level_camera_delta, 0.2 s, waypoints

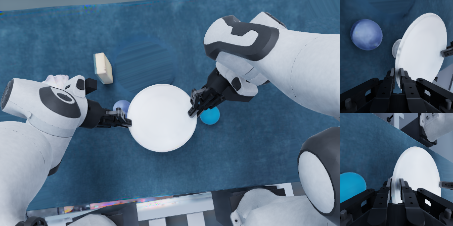R 76 879 208, -51 70 -50, -76 -64 -12, 14. L -131 876 173, 65 76 -4, 76 -64 12, 8. Camera 994, 0 97 22, 100 0 0

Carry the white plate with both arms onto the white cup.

R500498498499500500518 L502499500500501500524
